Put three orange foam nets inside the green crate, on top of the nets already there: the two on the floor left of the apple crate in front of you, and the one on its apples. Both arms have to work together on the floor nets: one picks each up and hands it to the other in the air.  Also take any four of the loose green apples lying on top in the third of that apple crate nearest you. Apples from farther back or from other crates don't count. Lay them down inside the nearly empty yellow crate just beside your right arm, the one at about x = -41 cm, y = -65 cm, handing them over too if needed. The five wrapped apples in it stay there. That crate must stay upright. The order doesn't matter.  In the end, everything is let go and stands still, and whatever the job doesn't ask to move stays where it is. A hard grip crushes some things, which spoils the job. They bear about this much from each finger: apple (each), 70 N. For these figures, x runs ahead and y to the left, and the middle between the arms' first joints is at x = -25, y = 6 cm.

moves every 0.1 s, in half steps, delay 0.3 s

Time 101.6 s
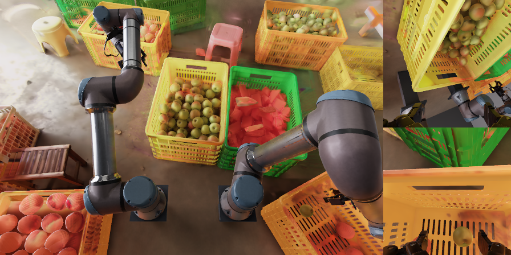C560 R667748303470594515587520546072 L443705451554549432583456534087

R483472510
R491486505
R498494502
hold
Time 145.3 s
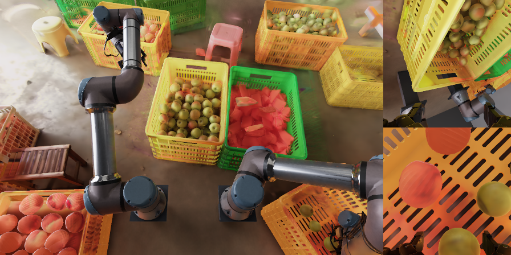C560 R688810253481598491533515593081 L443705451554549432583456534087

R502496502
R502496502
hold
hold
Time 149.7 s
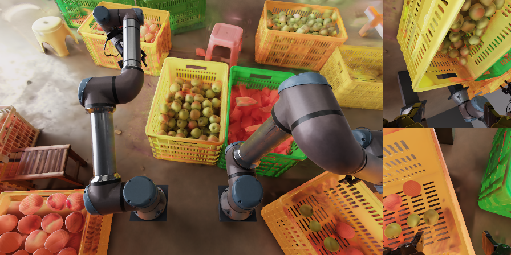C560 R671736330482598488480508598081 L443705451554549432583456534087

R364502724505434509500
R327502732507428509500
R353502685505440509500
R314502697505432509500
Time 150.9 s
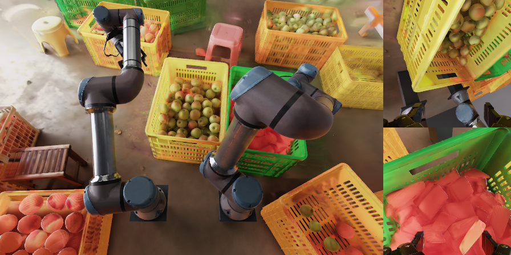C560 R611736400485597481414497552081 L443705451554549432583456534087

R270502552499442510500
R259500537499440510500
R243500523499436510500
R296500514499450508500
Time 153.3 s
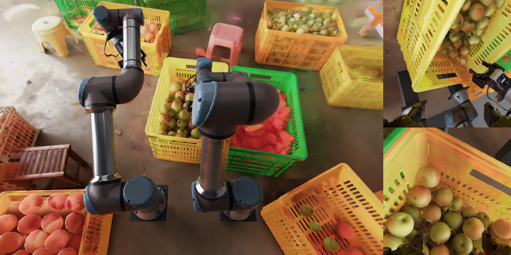C560 R513755411496595468408484464081 L443705451554549432583456534087

R400656458498464504500
R427616467498474504500
R452576477498482502500
R475542488500490502500
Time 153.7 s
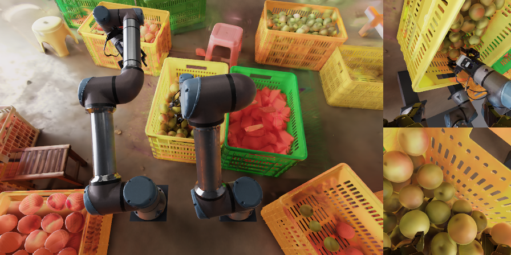C560 R498777407499594466417481448081 L443705451554549432583456534087

R488520495
R494510497
R498504500
hold
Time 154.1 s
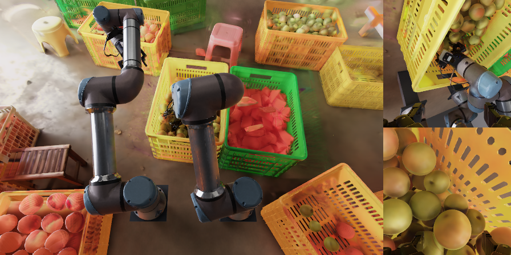C560 R492786404501594466421480442081 L443705451554549432583456534087

hold
hold
R500510496
R498522496
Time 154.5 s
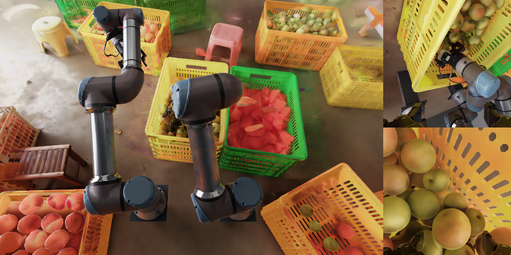C560 R492787404501594466421480442081 L443705451554549432583456534087

R498522496
R499530492
R499534490
R499538488
R499542486
R500544484
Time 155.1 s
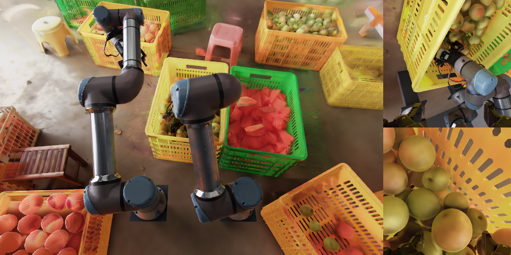C560 R492790404501594466421480442081 L443705451554549432583456534087

R500542484
R500540484
R501532488
R501522492
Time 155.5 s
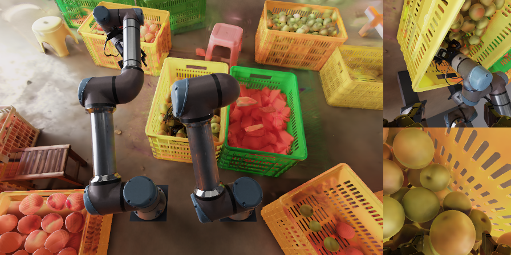C560 R492795402501594466421480442081 L443705451554549432583456534087

R500512496
R500506498500500498460
R500502500500500498460
R500500500500500498460
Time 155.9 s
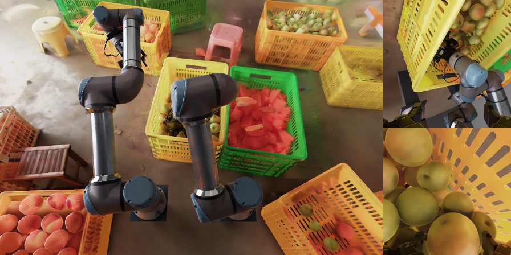C560 R492799400501594466421480442081 L443705451554549432583456534087

hold
R500498502500500500460
R500498502500500500460
R500498502500500500460
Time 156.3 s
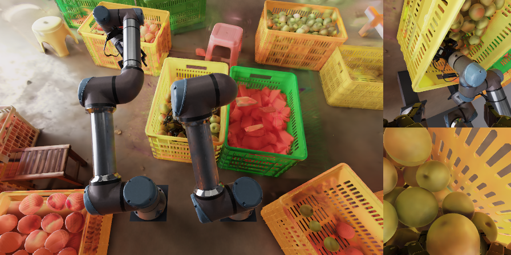C560 R492799400502594466421480442070 L443705451554549432583456534087

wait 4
R500488504
R499478508
R499466512
R498458516
R500454518
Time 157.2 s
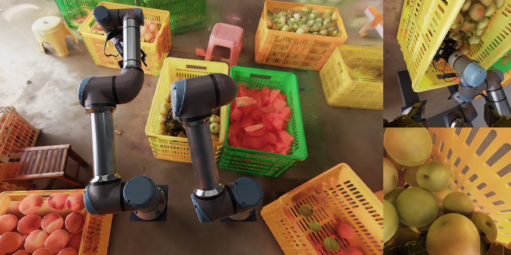C560 R492799400502594466421480442070 L443705451554549432583456534087

R500452518
R500456518
R501466512
R501478508
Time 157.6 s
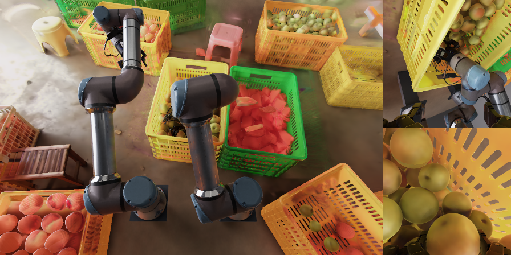C560 R492794402502594466421480442070 L443705451554549432583456534087

R501486506
R502492504
R502496502
R500498502
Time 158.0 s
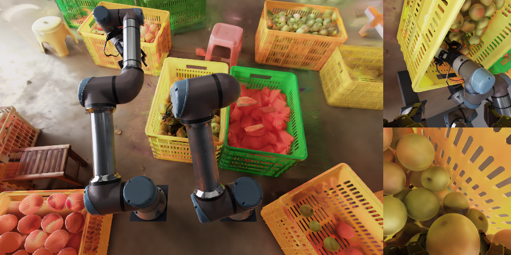C560 R492790403502594466421480442070 L443705451554549432583456534087

hold
hold
hold
R509482507500502500490
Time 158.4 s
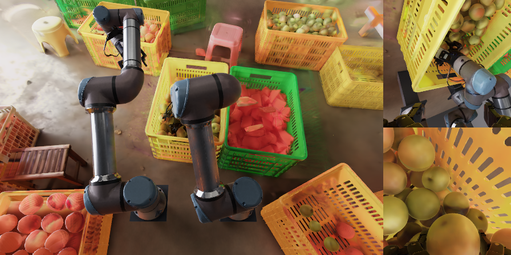C560 R492790404502594466421480442070 L443705451554549432583456534087

R534434525500506500490
R574364547500514500490
R619286560500520498490
R606310550500518498490
R637262539500522498490
R604320522500516498490
R632274507500522498490
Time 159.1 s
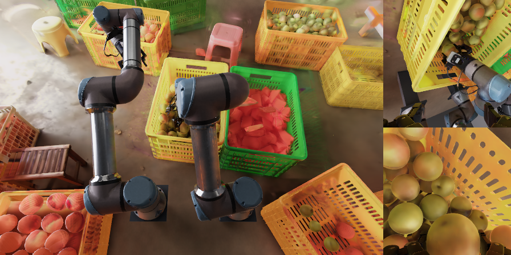C560 R501772410500594466418481446070 L443705451554549432583456534087

R648244482500524498490
R623288480500520498490
R629278458500522498490
R614298445500520498490
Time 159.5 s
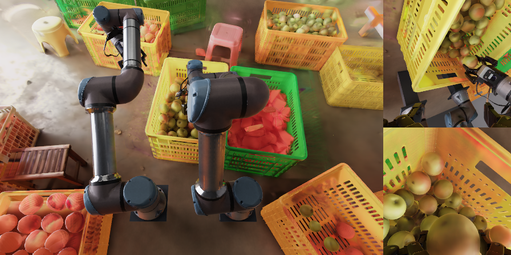C560 R516747413498594466413481453070 L443705451554549432583456534087

R596330445500516498490
R567380456500512498490
R539426470500506498490
R520462484
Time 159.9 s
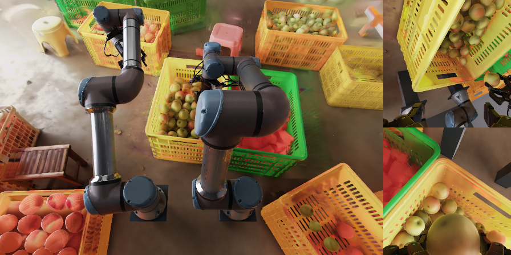C560 R531720408496594467409482461070 L443705451554549432583456534087

R509482491
R504492496
R502498498
hold
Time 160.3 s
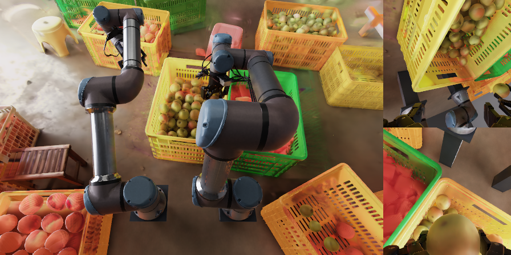C560 R536711404496594467408483464070 L443705451554549432583456534087

hold
R506502503500502500490
R523504508500508500490
R551508515500514500490
R588514525500524498490
R627520532500534498490
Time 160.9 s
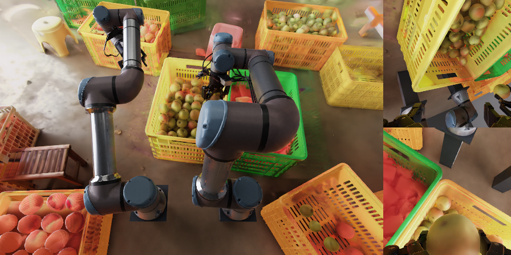C560 R536711404496594467408483464070 L443705451554549432583456534087

R667526534500544496490
R708530530501552494490
R745534520501562494490
R698528511500550496490
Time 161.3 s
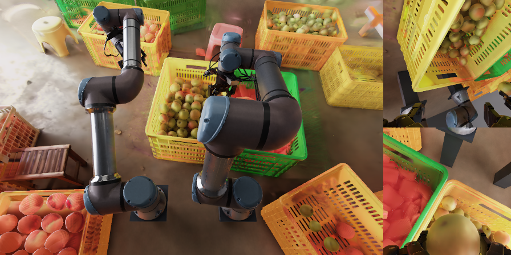C560 R548712407493594468405484474070 L443705451554549432583456534087

R724532494501556494490
R750536474501562494490
R704530474501550494490
R738534449501558494490
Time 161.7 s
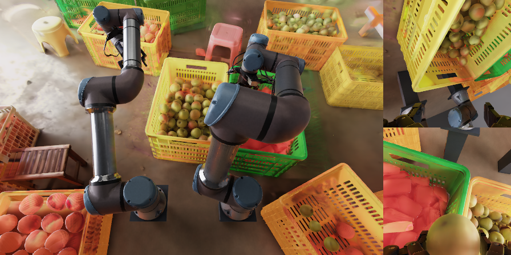C560 R574715410488595471401486497070 L443705451554549432583456534087

R765540419499566494490
R714534426498554496490
R745540393498564496490
R679530415498548496490
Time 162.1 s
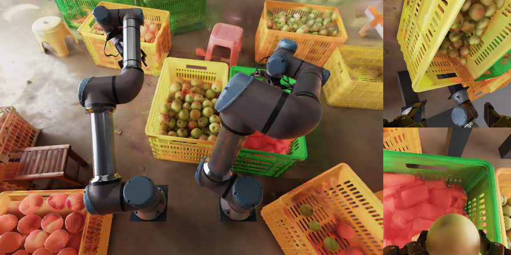C560 R602719406484595475403489520070 L443705451554549432583456534087

R713534376499560494490
R739540332497570494490
R695534354498558496490
R713540310496568496490
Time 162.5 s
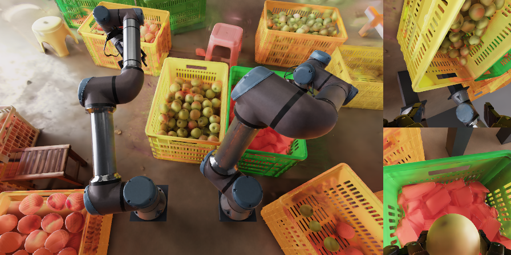C560 R629723395480596478410491543070 L443705451554549432583456534087

R653530354498550496490
R671536308496560496490
R678542260497570494490
R642536297496558496490
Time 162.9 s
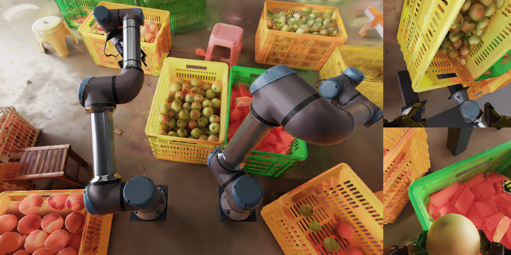C560 R655727375477596483425493565070 L443705451554549432583456534087

R644540255494566495490
R598530315496548498490
R598536272496556498490
R592538236494564497490
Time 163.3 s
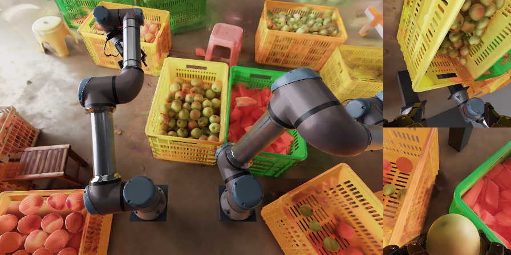C560 R674731350476596488443496582070 L443705451554549432583456534087

R570532280496552498490
R561536249494558497490
R544538233494560497490
R529530286496548498490
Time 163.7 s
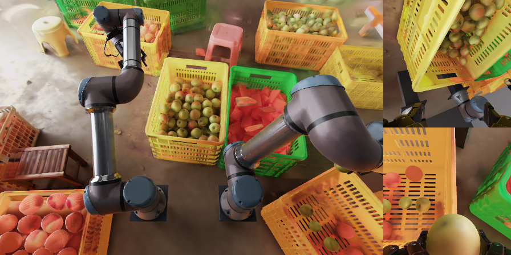C560 R686734322474596492465498594070 L443705451554549432583456534087

R516532270496552498490
R500532269496552498490
R489534262496554498490
R478534269496552500490
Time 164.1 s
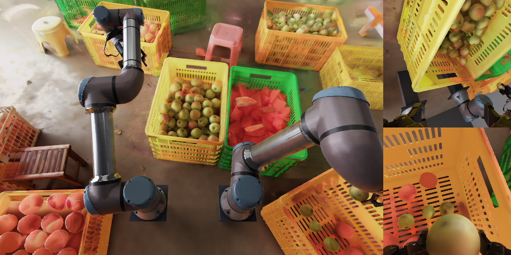C560 R691738294474597496486500599070 L443705451554549432583456534087

R470532294496546500490
R468526332496538500490
R474520379496528500490
R481514422498518500490
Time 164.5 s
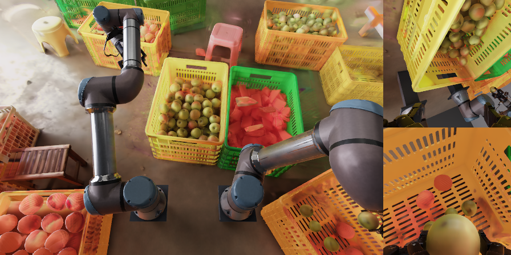C560 R690741266475597500508502600070 L443705451554549432583456534087

R488512457500510500490
R494510479
R497508492
R498506498
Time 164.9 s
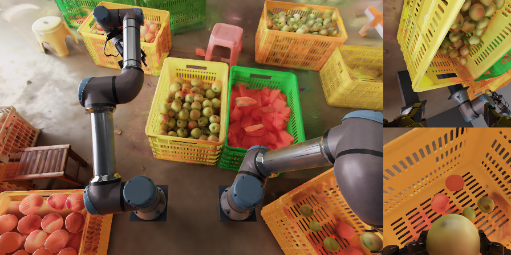C560 R688743252475597501519503598070 L443705451554549432583456534087

R498506500
R500506500
R500504502
hold
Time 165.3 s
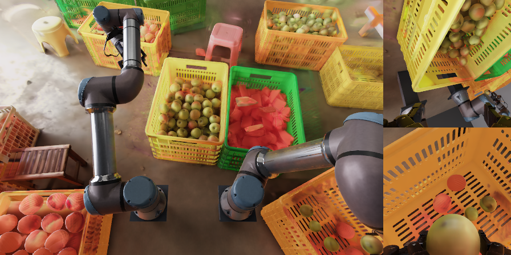C560 R687743250475597502520503598070 L443705451554549432583456534087

hold
hold
R507514495
R520554478498504500490
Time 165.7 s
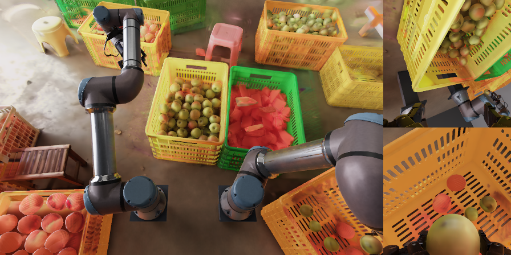C560 R687744250475597502520503598070 L443705451554549432583456534087

R540614456498506500490
R557682433498510500490
R562748416498514500490
R549710430498512500490
R541744430498512500490
R526766434498514500490
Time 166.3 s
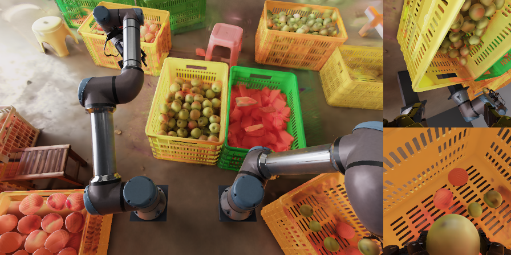C560 R692759245475597502523503597070 L443705451554549432583456534087

R517714449498510500490
R504726454498512500490
R495708465498510500490
R493676473498508500490
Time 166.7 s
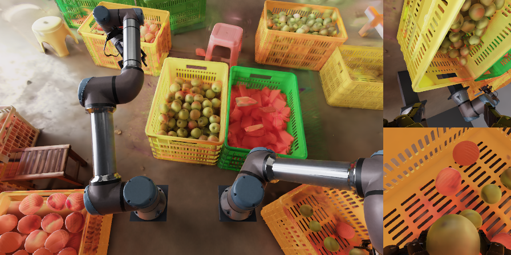C560 R697789237475597503528504596070 L443705451554549432583456534087

R492626481500506500490
R495576487
R497540492
R498518496
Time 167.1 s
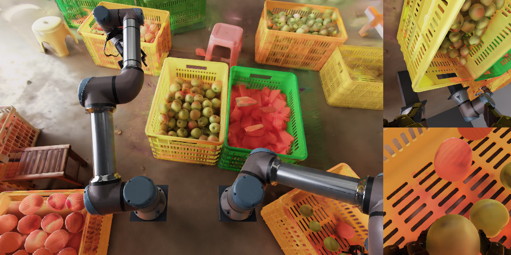C560 R696813233475597504531504595070 L443705451554549432583456534087

R500508496
R500502496
R502500496
hold
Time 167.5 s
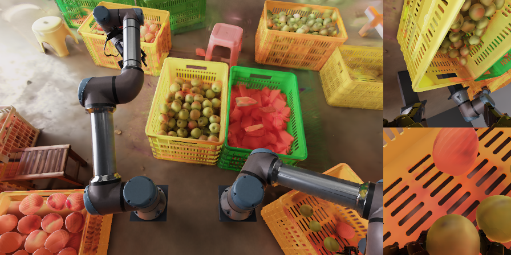C560 R696818233475597504532504595070 L443705451554549432583456534087

R502498500498500500517
R500500500498500500517
R500500502500500500517
R500500502500500500517
